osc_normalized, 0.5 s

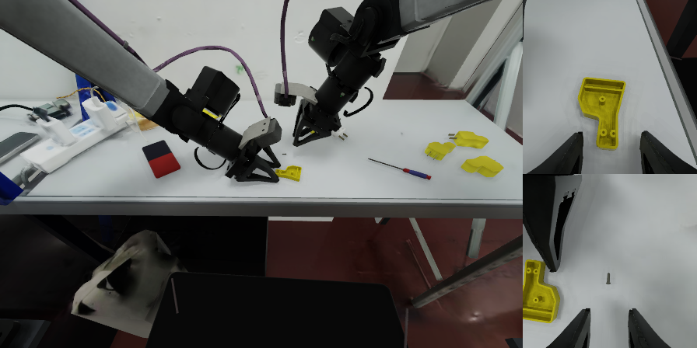R 379 -60 52, 2 48 -88, 100 -8 -1, 24. L 311 -6 16, -10 -82 -56, -99 10 3, 38. Camera -6 4 338, 69 3 -72, 3 -100 -2

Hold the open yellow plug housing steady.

[0.000, 0.000, 0.000, 0.000, 0.000, 0.000, 0.46, 0.000, -0.003, -0.001, 0.003, -0.002, 0.001, 0.13]
